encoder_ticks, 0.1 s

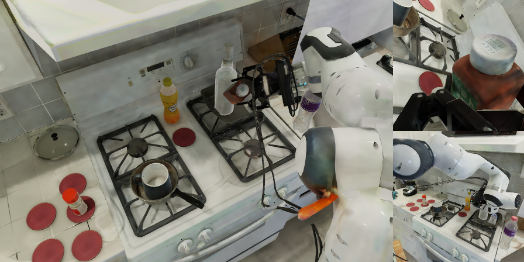R joints -11 24 -11 -100 71 94 13, 660 8 262, 23 90 -38, 76 8 65, 71. Camera -4 260 959, 60 -11 -79, -18 -98 0
1921,2316,1922,915,2852,3117,2193,71

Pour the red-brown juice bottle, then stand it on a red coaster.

1960,2222,1946,785,2872,3197,2096,31
